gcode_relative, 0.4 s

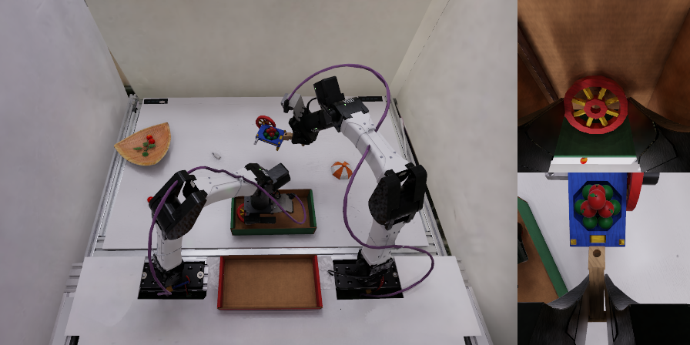R 389 -86 192, 26 67 -70, 92 -38 -2, 14. L 205 60 13, 1 -3 -100, -100 0 -1, 72. Camera -181 18 937, 51 1 -86, 0 -100 -1

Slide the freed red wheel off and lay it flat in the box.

T1 G91 G1 X2.6 Y-0.8 Z6.2 A-0.8 B-1.2 C-0.4 S0.0
T2 G91 G1 X3.2 Y-4.4 Z-2.7 A-1.3 B-0.9 C0.0 S84.0
